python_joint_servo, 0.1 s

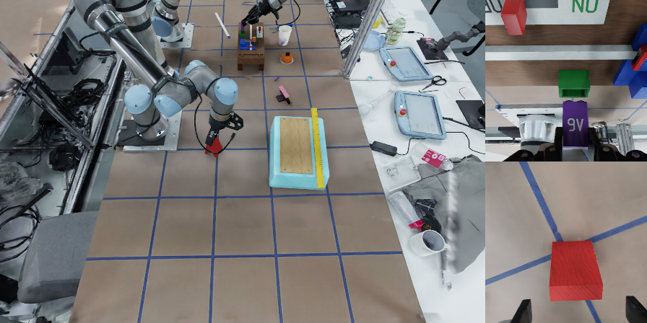R joints 49 -98 128 -107 -94 -20, 310 -495 121, -24 9 -97, -36 -93 0, 88. L joints -90 -123 -75 -123 91 1, 452 242 170, -79 2 -61, -3 -100 0, 26. Camera 434 -1117 997, 0 49 -87, 100 -1 -1
right.servo_j([0.851, -1.715, 2.228, -1.859, -1.647, -0.343])
right.gripper.move(0.088)
left.servo_j([-1.579, -2.144, -1.313, -2.150, 1.588, 0.023])
left.gripper.move(0.026)

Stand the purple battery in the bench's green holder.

right.gripper.move(0.087)
left.servo_j([-1.580, -2.147, -1.326, -2.133, 1.589, 0.022])
left.gripper.move(0.000)
